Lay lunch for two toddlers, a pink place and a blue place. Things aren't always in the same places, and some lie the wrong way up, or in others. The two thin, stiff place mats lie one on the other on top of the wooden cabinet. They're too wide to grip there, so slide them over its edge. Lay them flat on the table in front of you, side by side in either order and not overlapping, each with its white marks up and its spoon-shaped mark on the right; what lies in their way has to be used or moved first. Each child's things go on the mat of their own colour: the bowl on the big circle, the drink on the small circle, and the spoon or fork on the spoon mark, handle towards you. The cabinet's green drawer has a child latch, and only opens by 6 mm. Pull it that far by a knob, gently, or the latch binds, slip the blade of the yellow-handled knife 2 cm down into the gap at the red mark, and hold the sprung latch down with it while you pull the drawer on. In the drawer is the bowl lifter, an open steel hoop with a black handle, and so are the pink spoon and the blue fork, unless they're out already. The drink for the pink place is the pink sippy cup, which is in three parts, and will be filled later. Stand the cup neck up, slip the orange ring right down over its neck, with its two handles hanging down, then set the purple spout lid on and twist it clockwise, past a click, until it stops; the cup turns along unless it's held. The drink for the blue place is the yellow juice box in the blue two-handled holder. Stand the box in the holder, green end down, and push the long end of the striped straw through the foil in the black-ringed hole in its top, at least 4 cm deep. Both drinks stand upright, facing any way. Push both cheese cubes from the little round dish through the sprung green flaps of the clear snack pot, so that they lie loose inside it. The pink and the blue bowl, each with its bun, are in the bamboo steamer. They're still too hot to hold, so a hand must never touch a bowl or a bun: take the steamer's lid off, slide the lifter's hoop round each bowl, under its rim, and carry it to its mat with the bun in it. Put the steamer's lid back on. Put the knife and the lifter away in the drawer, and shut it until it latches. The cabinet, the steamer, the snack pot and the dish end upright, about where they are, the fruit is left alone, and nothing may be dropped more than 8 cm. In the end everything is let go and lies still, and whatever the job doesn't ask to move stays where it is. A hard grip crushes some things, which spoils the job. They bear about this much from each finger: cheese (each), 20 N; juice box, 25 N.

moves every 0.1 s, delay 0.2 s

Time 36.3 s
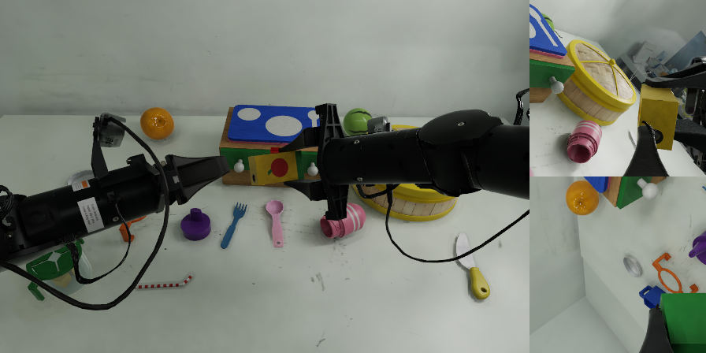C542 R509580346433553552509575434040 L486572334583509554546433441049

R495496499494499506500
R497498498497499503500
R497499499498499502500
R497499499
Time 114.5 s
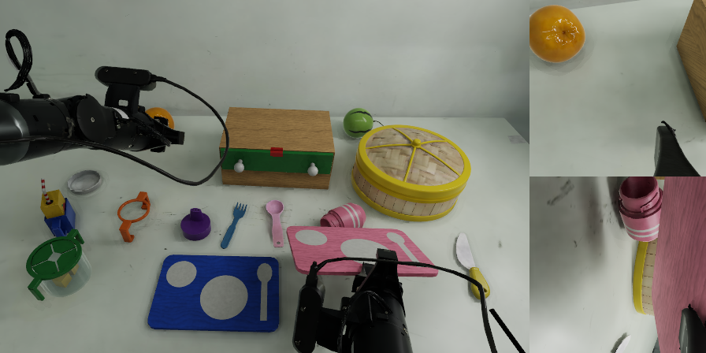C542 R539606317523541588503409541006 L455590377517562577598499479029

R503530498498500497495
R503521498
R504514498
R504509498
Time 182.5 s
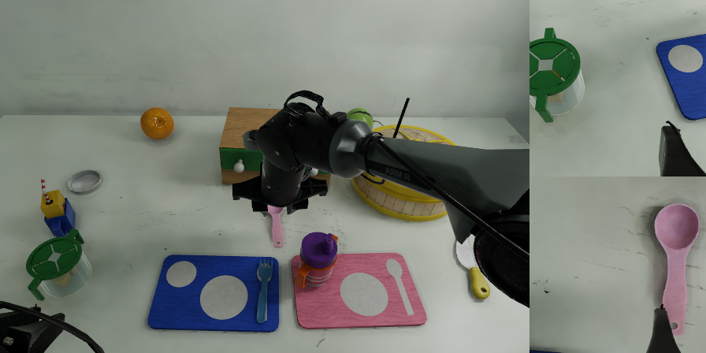C542 R507612353497594535600500508035 L443593294518563576597501476024

R502498502 L503484504507500496500
R502498502 L502487504505500497500
L501491503503500498500
L501493502
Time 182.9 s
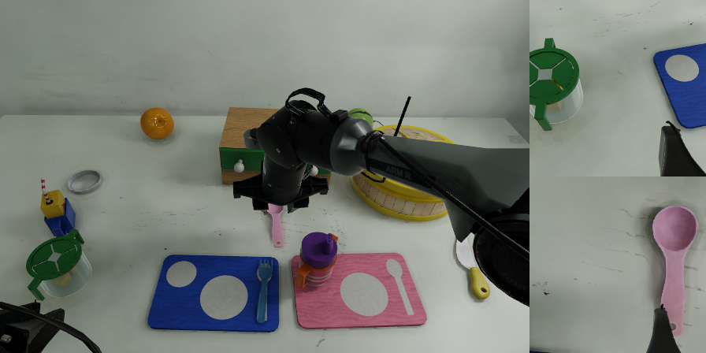C542 R507612354497594534600501507035 L443591295519559578597500476024

L500494502
L500496501
hold
hold
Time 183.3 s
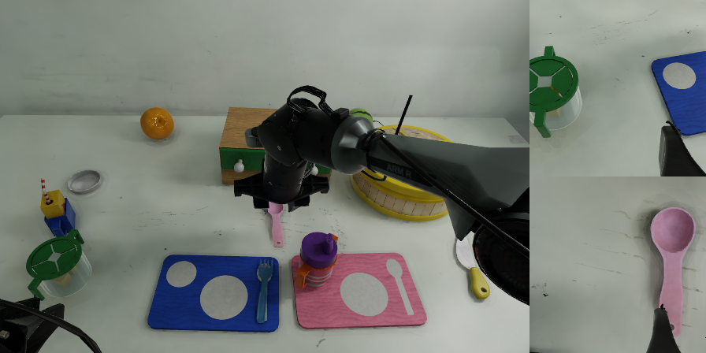C542 R507612354497594534600501507035 L443589295520558579597499476024

hold
hold
R500517507
R499534514
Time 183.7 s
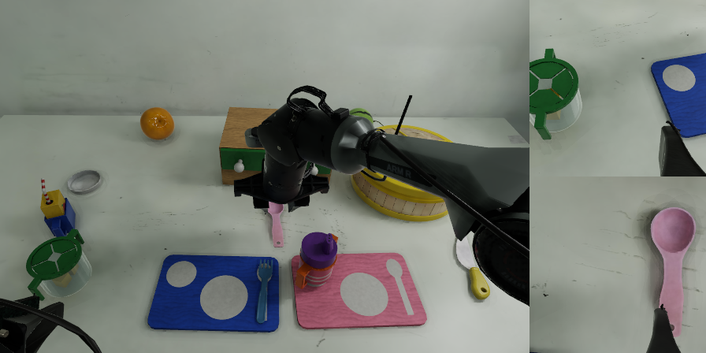C542 R507612354497594534600501507035 L443589295520558579597499476024

R498541517
R498538517
R497527515
R496520513503499501500
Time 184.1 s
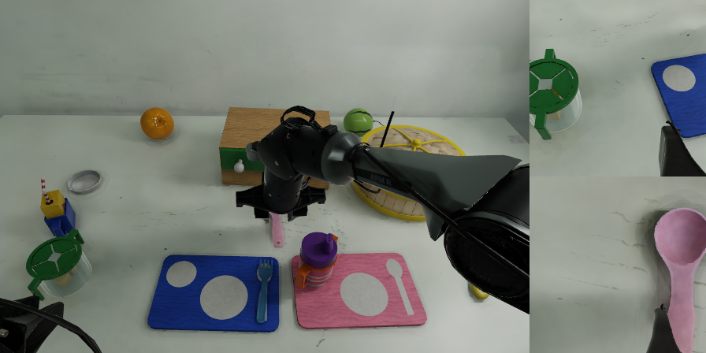C542 R508624357498595532600500506035 L443589295520558579597499476024

R497510510503499501500
R498503507503499501500
R499498505
R499498504
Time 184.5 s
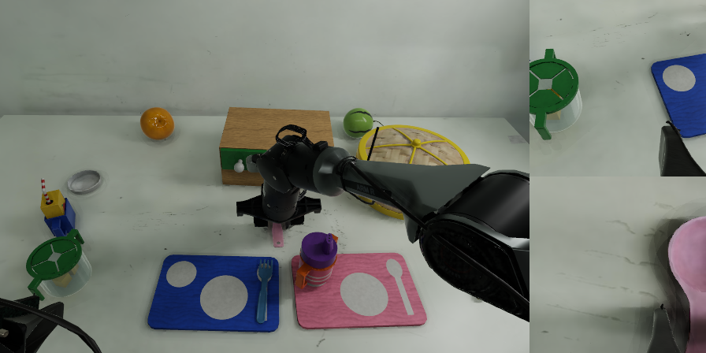C542 R507630360498595532600500506035 L443589295520558579597499476024

R499499504
R499499503
R500499503
hold
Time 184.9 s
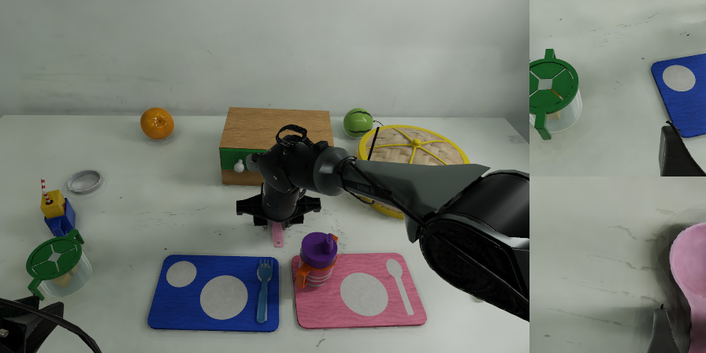C542 R507629360497594533600501507035 L443589295520558579597499476024

R500500500500500500474
R500500500500500500474
R500500500500500500488
R500500500500500500492
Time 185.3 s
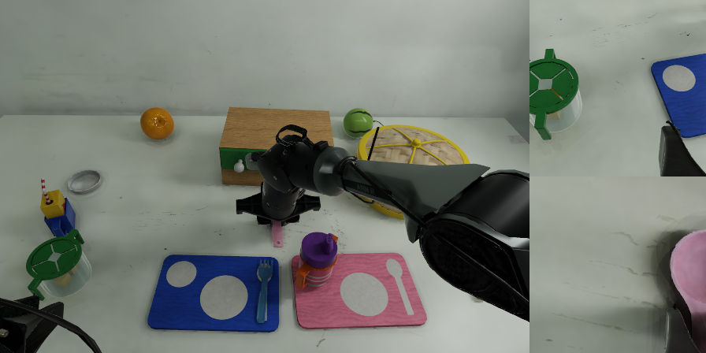C542 R507629361497594534600501507017 L443589295520558579597499476024

R500500500500500500492
R500500499500500500492
R500500500
hold
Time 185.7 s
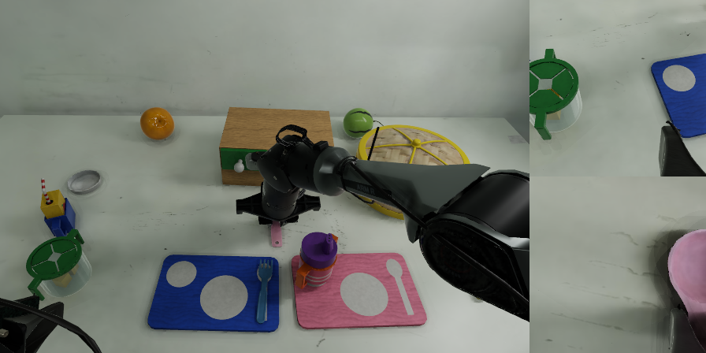C542 R507629361497594534600501507017 L443589295520558579597499476024

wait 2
R501480499500500500483
R502459498501500501490
R505436496505500504490
R506419495509500507490
R514418489510500509490
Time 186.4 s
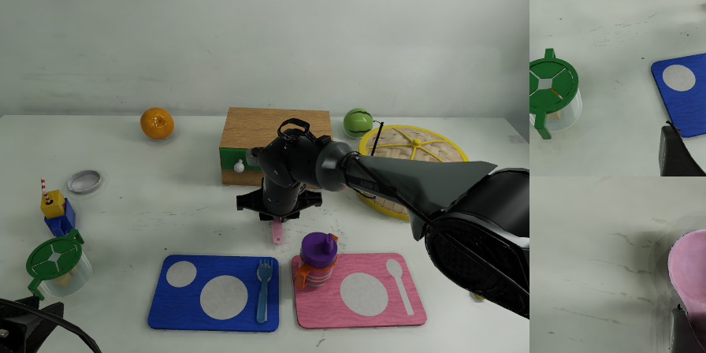C542 R508624361497594535600500507017 L443589295520558579597499476024

R523424482509501508490
R540447471503501503490
R552465464498501500490
R561486458493501496490
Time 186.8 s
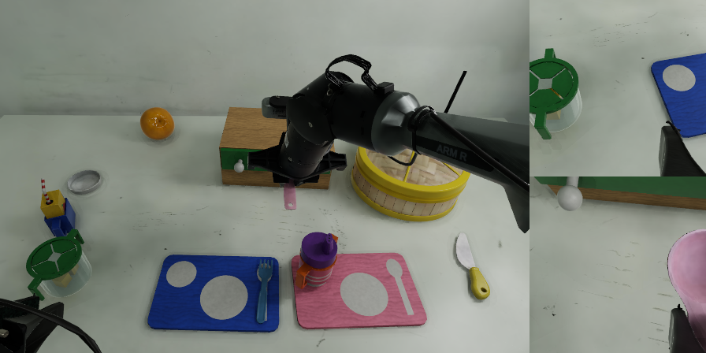C542 R515595356490588546599508507017 L443589295520558579597499476024

R565500454490501494490
R563517454489501494490
R559530456490501495490
R550546462494501497490
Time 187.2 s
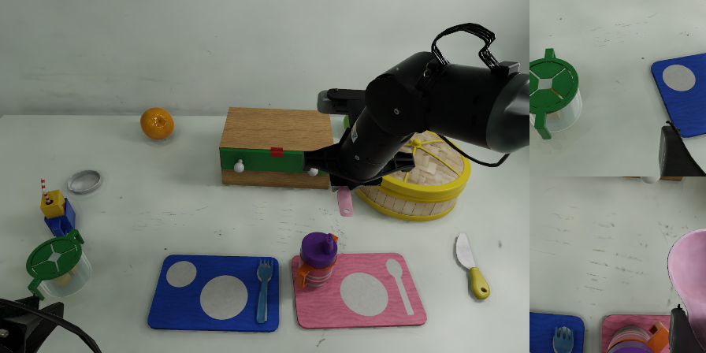C542 R536592343495592539600503505017 L443589295520558579597499476024

R541555469
R531556477
R527552482501499501490
R517541490
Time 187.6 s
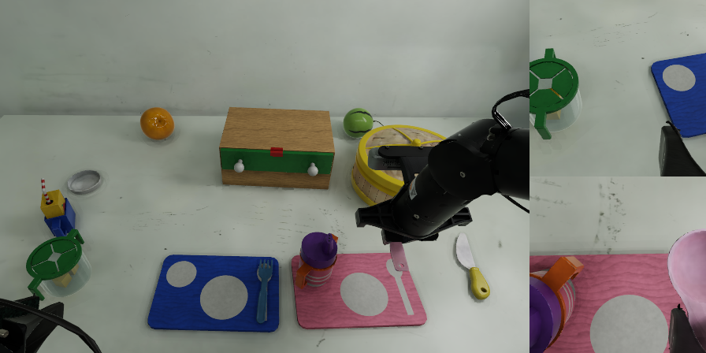C542 R553610331499595532600500502017 L443589295520558579597499476024

R509534496
R502527499
R500523499
R500517499
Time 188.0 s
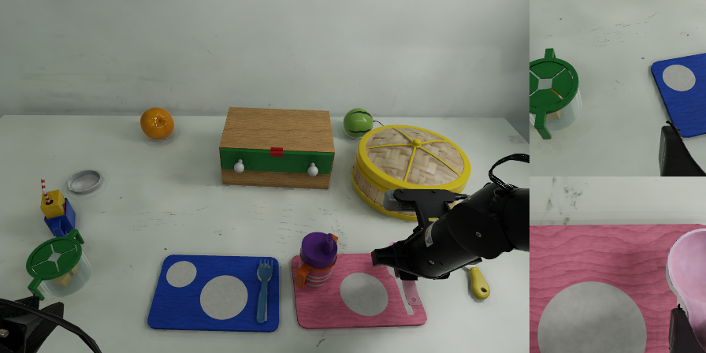C542 R557622328498594534600501504017 L443589295520558579597499476024

R500513499
R501511498
R501511497
R501509497
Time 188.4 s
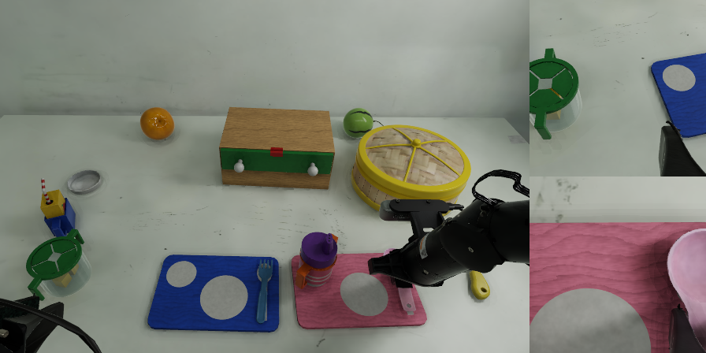C542 R557626329498594535600501504017 L443589295520558579597499476024

R501506497
R501504497
R501504497
R501504497
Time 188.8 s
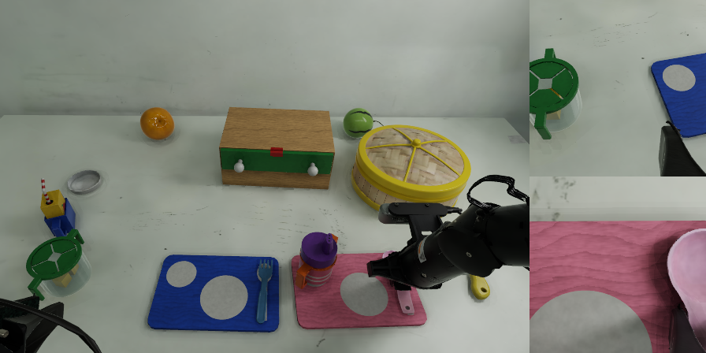C542 R557627329498594535600501504017 L443589295520558579597499476024

R501504497
R501503497
R500502499
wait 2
R500501499499500500514
R500501499499500500514
R500501500499500500510
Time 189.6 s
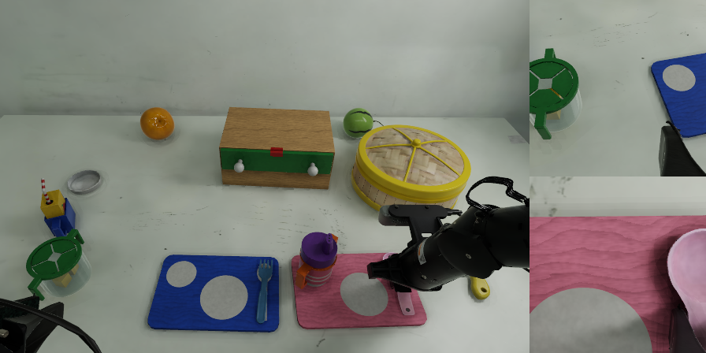C542 R557628328498594534600501504019 L443589295520558579597499476024

hold
hold
hold
R501483494
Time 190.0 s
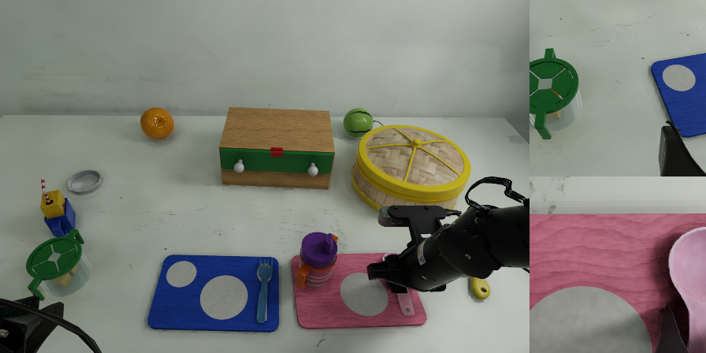C542 R557628328498594534600501504029 L443589295520558579597499476024

R501466488
R514456484501503500521
R526455483501505500521
R545468487502508500510
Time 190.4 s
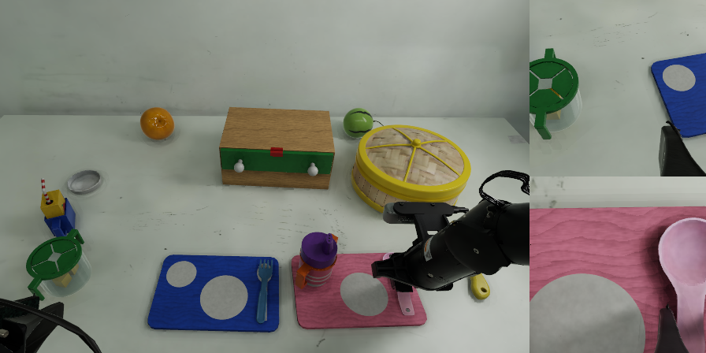C542 R559621325499595532600501502040 L443589295520558579597499476024

R560482487501510499500
R561492488500510499500
R555495489500509499500
R541495492501506500500
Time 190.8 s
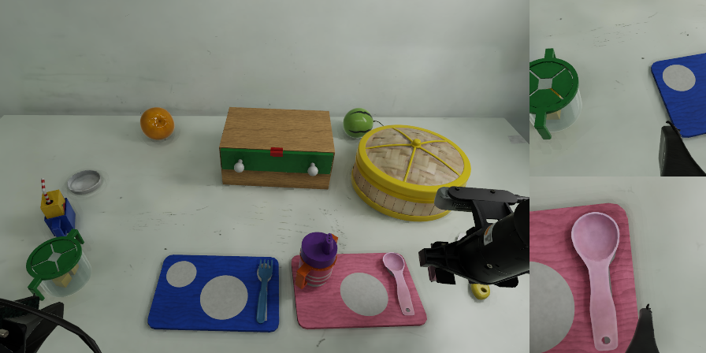C542 R577613321503594533600500490050 L443589295520558579597499476024

R531495494501504500500
R516496496
R507496497
R502496498
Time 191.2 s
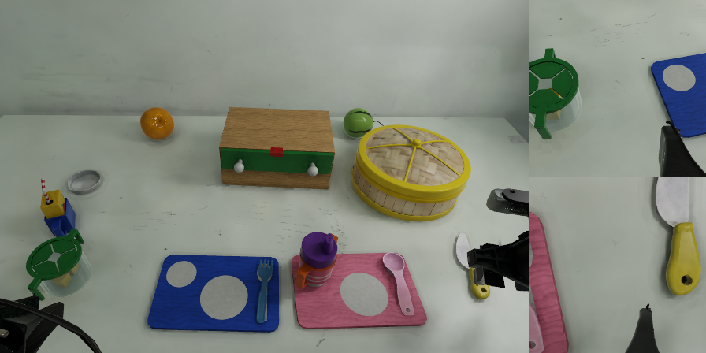C542 R588613320505594533599501483050 L443589295520558579597499476024

R500496499
R500497499
R500497499
R500498499
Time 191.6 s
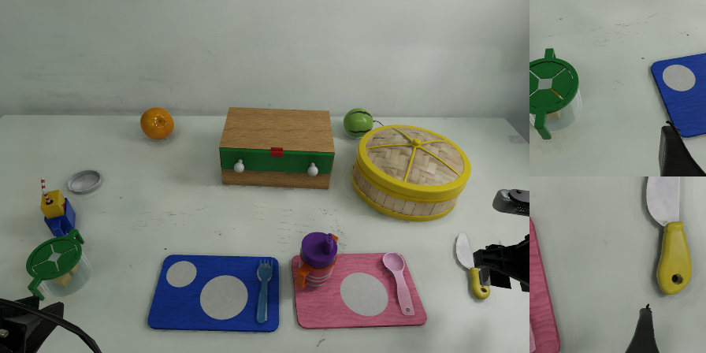C542 R589613320505594533599501484050 L443589295520558579597499476024

hold
hold
hold
hold
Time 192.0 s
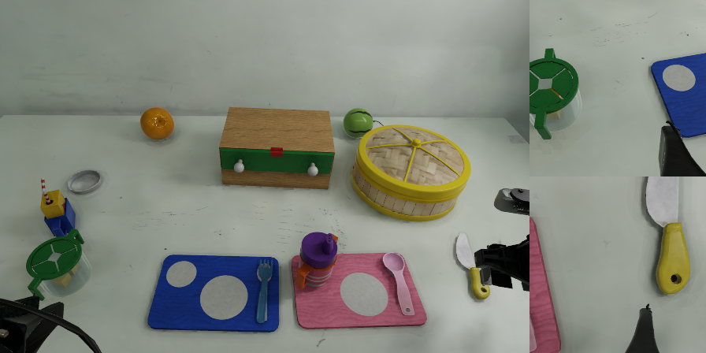C542 R589612319505594534599501484050 L443589295520558579597499476024

R501517507
R502534513500498500500
R503541516
R503539517
R502531515
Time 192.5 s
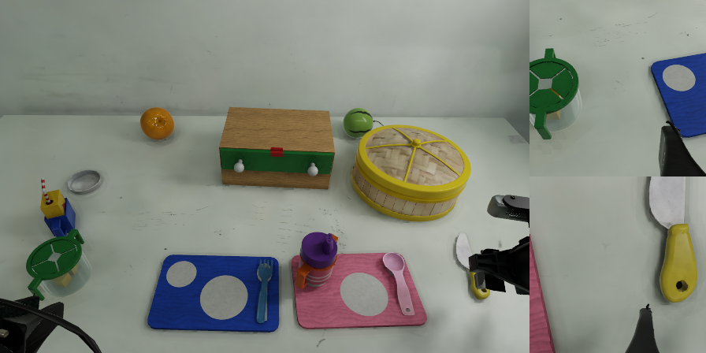C542 R589620321504594533599501485050 L443589295520558579597499476024

R502525513
R501516508
R501509505
R500505502
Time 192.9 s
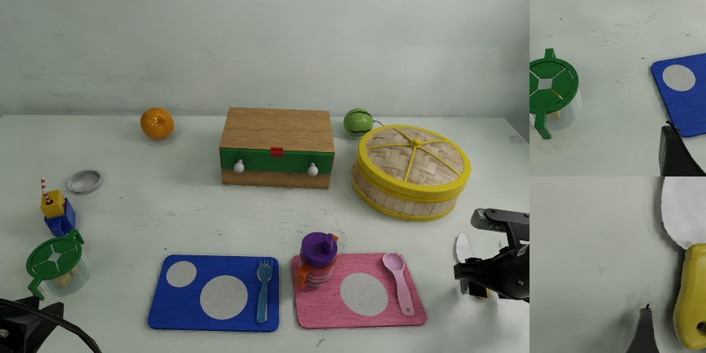C542 R590628325504594533599501486050 L443589295520558579597499476024

R500504502
R500504501
R500503501
R500502501
